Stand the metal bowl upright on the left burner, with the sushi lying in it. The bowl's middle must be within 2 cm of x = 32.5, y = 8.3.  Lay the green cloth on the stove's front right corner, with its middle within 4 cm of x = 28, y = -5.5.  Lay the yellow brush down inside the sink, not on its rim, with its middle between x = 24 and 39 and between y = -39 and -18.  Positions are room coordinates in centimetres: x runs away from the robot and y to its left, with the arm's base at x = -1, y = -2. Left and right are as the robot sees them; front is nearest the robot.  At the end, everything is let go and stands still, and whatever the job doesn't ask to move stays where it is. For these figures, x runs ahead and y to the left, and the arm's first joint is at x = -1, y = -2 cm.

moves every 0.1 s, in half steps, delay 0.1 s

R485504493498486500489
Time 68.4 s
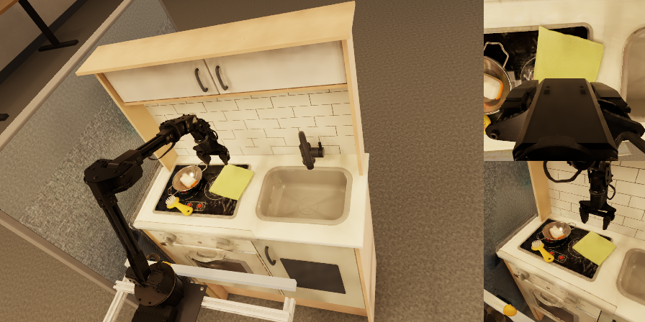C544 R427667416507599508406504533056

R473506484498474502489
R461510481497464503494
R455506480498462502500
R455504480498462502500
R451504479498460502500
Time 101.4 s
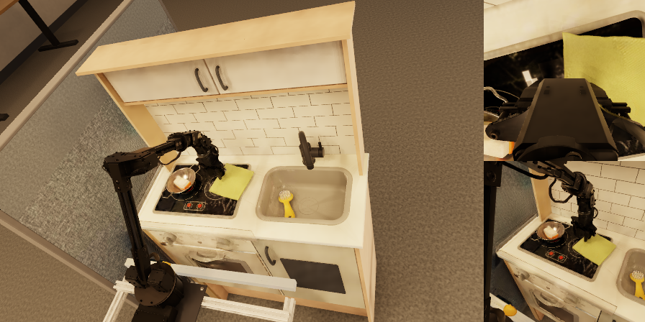C544 R418689422500600502414500551036

R505516495
R505516495
R503518495
R500500500500500500500
hold
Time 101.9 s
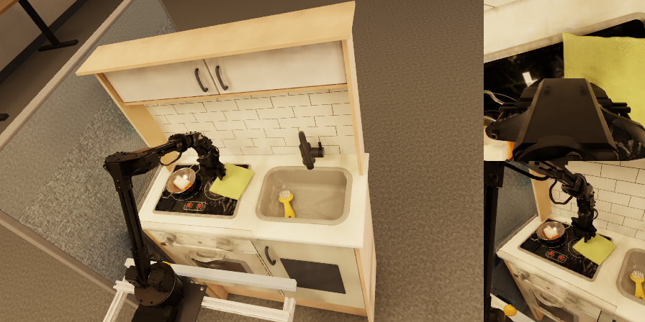C544 R418690423501600503414499551036

R501502496
R501504496
R501504496498500500463
R502504498500500500463
R501504496500500502477
R501504496498500500492
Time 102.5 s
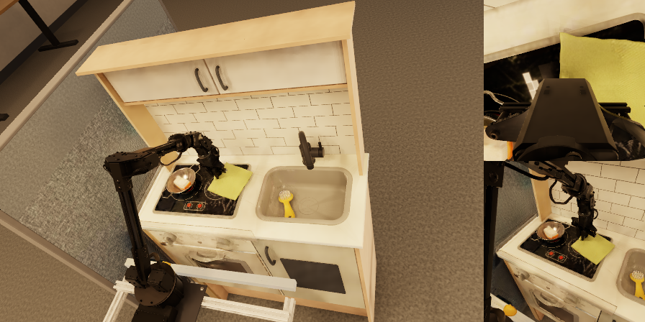C544 R418690423501600503414499551008

R501504496498500500492
R501504496498500502492
R502488492
R502472490
R492462472
R481456457
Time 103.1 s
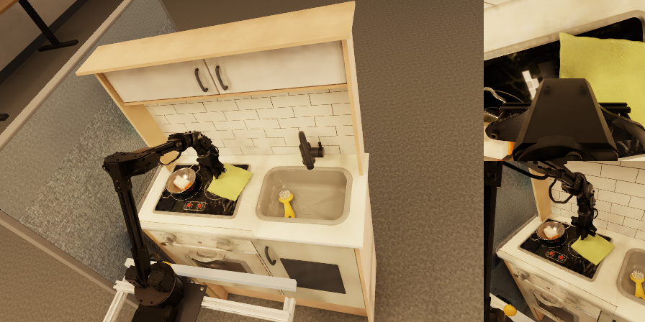C544 R418688422501600502414499551008

R472468451498498500492
R469484452
R480496471
R480502479
R480508479
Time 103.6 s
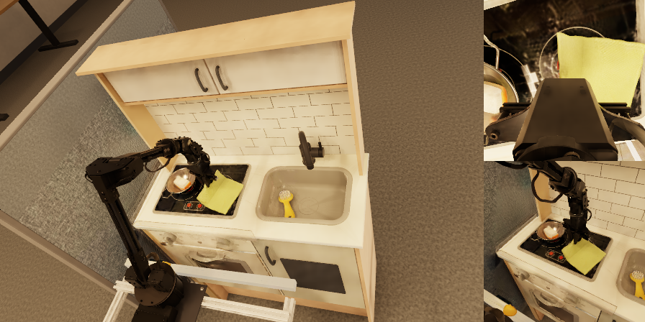C544 R413684411500600500414500551008

R482510480
R486512487
R492514492
R492514492
R493512494
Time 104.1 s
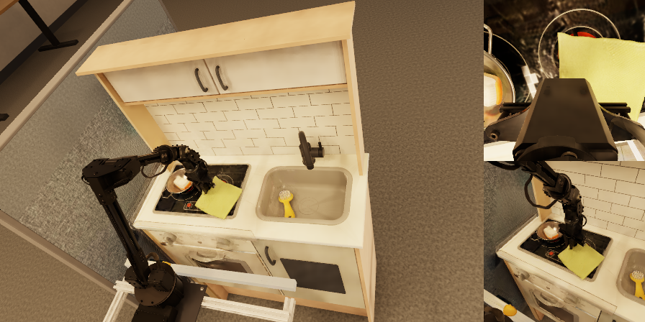C544 R411686408501600501414500550008

R495514495
R497514497
R497516497496500499492
R495514497
R497508497
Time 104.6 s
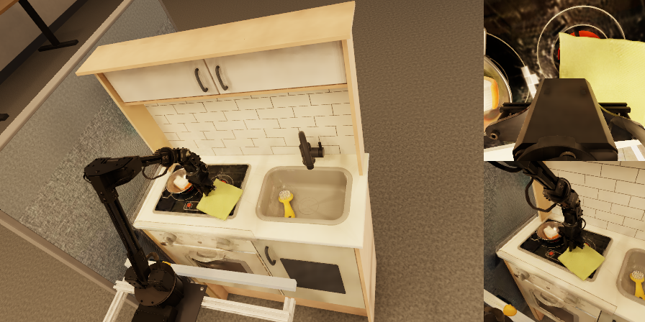C544 R411689408501600501414500551008

R496502499
hold
hold
hold
hold
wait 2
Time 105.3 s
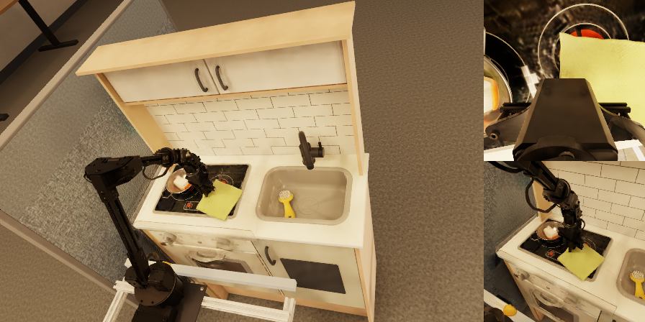C544 R410690408500600500414500551008

R500502500500500500528
R500500500500500502528
R500500500500500502521
R500500498500500500505
R502486498
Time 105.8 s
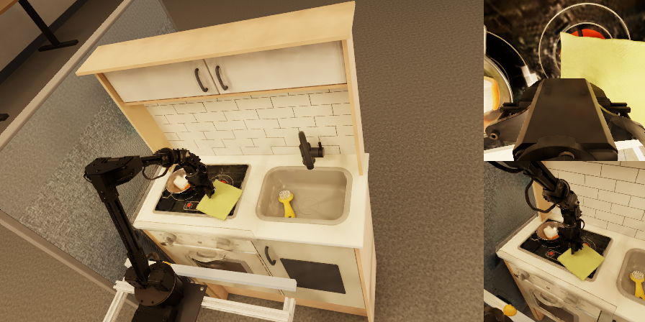C544 R410690408500600500414500551034

R502470498
R502446500
R503424503
R521420507
R538420512
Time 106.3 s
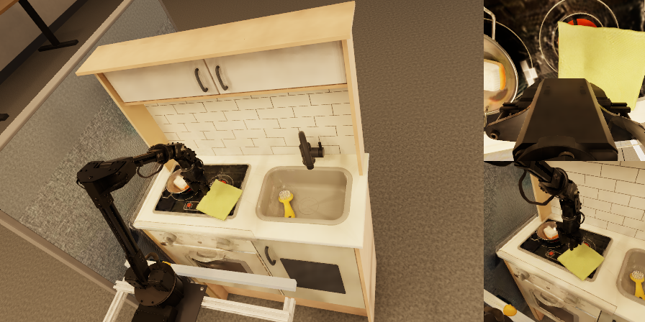C544 R410681406500600497414501551035

R545440508
R548458504
R533476501
R518488502
R510492500
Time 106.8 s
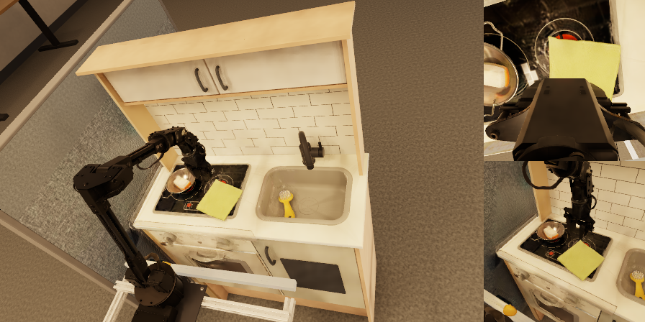C544 R416671408500600499414500551035

R508492500
R508492502
R508492502
R510492500
R510492500
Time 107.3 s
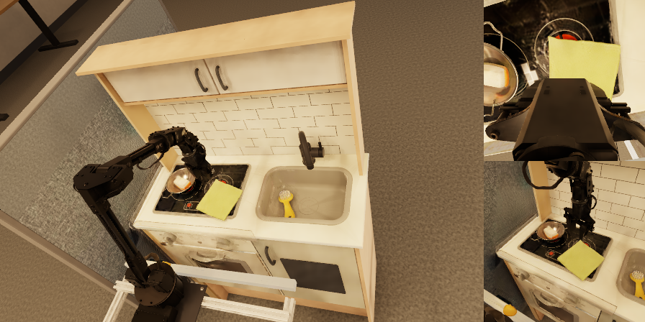C544 R416671408500600499414500551035

R508492502
R508492502
R510492500
R508492500
R508492502
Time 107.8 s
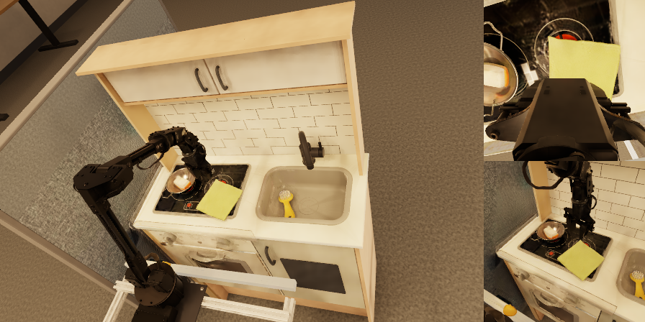C544 R416671408500600499414500551035

R508492502
R508492502
R510492500
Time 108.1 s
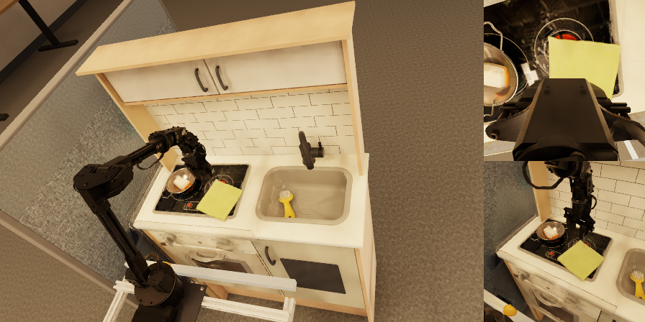C544 R416671408500600499414500551035

R510492500
R508492502
R508492502
R508492502
R510492502
R508492500
R508492502
R510492502
R508492502
R508492502
R510492500
R508492502
R508492502
R510492500
R508492500
R508492502
R508492500
R508492502
R508492502
done
